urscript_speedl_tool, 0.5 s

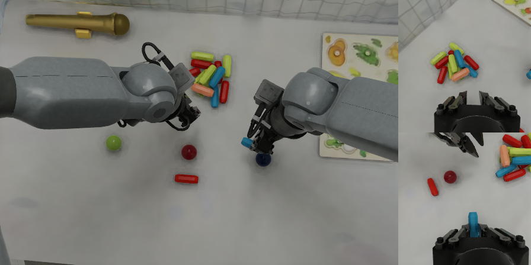R 116 1250 271, -24 97 -6, 45 16 88, 18. L -13 1241 353, 27 94 21, 62 0 -79, 27. Camera 1331, 0 97 23, 100 0 0

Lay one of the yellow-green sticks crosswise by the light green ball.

speedl(in_tool([-0.081, -0.082, 0.086, 0.12, -0.11, -0.59]), a=5) # right
rq_move(255) # right
speedl(in_tool([0.077, -0.078, 0.024, 0.12, 0.03, -0.31]), a=5) # left
rq_move(179) # left
